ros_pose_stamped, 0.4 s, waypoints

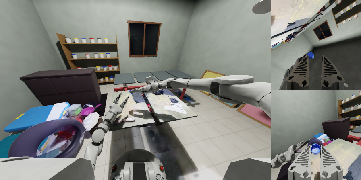R 485 61 228, 12 95 -29, 94 -20 -28, 41. L 435 126 208, 86 -40 31, 18 82 54, 59. Base. Camera -119 26 590, 86 0 -50, 0 -100 0
right_pose: {position: {x: 0.4847, y: 0.0611, z: 0.2285}, orientation: {x: -0.675, y: -0.435, z: -0.382, w: 0.457}}
right_gripper: {position: 0.0407}
left_pose: {position: {x: 0.4345, y: 0.1260, z: 0.2080}, orientation: {x: 0.292, y: 0.510, z: 0.070, w: 0.806}}
left_gripper: {position: 0.0588}
base: {forward: 0.0000, left: 0.0000, turn_left: 0.000}

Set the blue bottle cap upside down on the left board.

right_pose: {position: {x: 0.4794, y: 0.0764, z: 0.2367}, orientation: {x: -0.662, y: -0.441, z: -0.379, w: 0.473}}
right_gripper: {position: 0.0332}
left_pose: {position: {x: 0.4323, y: 0.1195, z: 0.2134}, orientation: {x: 0.267, y: 0.503, z: 0.053, w: 0.820}}
left_gripper: {position: 0.0581}
base: {forward: -0.0001, left: -0.0001, turn_left: 0.001}
